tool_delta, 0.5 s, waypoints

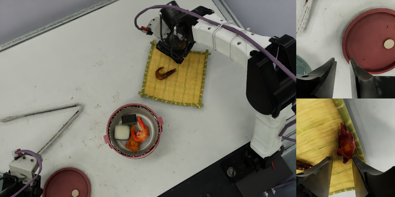R 121 751 371, -11 97 20, 53 -11 84, 31. L -311 699 -74, 13 90 41, 96 -1 -27, 22. Camera 775, 1 96 27, 100 -1 0

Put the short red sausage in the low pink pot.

R513506498494507499499 L500500500500500500499
